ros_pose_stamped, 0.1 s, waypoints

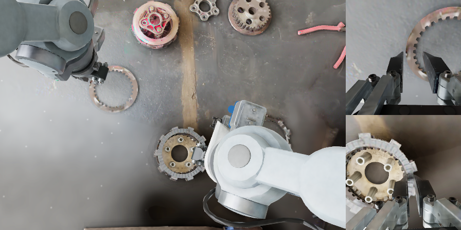R 303 -81 43, 0 0 -100, -9 -100 0, 9. L 415 202 24, 0 0 -100, -2 -100 0, 25. Camera 280 52 699, 15 -6 -99, 23 -97 10
right_pose: {position: {x: 0.3026, y: -0.0805, z: 0.0428}, orientation: {x: 0.999, y: -0.045, z: 0.001, w: 0.001}}
right_gripper: {position: 0.0091}
left_pose: {position: {x: 0.4147, y: 0.2020, z: 0.0245}, orientation: {x: 1.000, y: -0.010, z: 0.002, w: 0.001}}
left_gripper: {position: 0.0248}

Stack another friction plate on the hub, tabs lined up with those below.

right_pose: {position: {x: 0.3011, y: -0.0794, z: 0.0365}, orientation: {x: 0.999, y: -0.042, z: 0.001, w: 0.000}}
right_gripper: {position: 0.0000}
left_pose: {position: {x: 0.4153, y: 0.2040, z: 0.0146}, orientation: {x: 1.000, y: -0.010, z: 0.002, w: -0.002}}
left_gripper: {position: 0.0253}
